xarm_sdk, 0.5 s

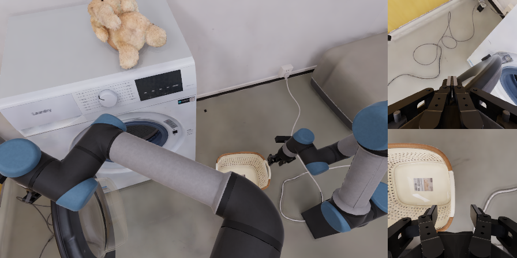R 322 -76 242, 3 14 -99, -25 -96 -14, 51. L 346 842 691, 20 30 -93, 83 -56 0, 1. Camera -1 486 1371, 50 -16 -85, -31 -95 0
right.set_servo_cartesian([321.6, -75.8, 241.8, -171.9, 0.5, -14.9])
right.set_gripper_position(510)
left.set_servo_cartesian([346.3, 841.6, 691.4, -179.9, -20.9, 55.7])
left.set_gripper_position(13)

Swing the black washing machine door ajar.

right.set_servo_cartesian([321.7, -75.9, 241.8, -171.9, 0.4, -14.9])
right.set_gripper_position(513)
left.set_servo_cartesian([344.6, 805.9, 692.6, -179.8, -21.8, 51.6])
left.set_gripper_position(1)
